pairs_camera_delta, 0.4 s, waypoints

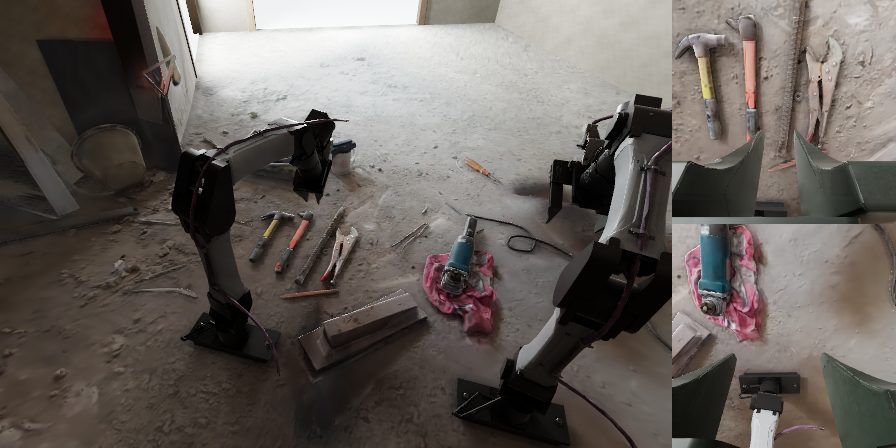R 475 -8 721, 13 37 92, 96 20 -22, 87. L -62 -72 975, 11 32 94, 97 19 -18, 30. Camera 790, 0 -75 -66

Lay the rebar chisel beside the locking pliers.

R: position x=+0 y=+0 z=+0 rotation rx=+0.1 ry=+0.0 rz=+0.0 | L: position x=+6 y=-3 z=-8 rotation rx=+0.0 ry=+1.8 rz=-0.5 grip=-1
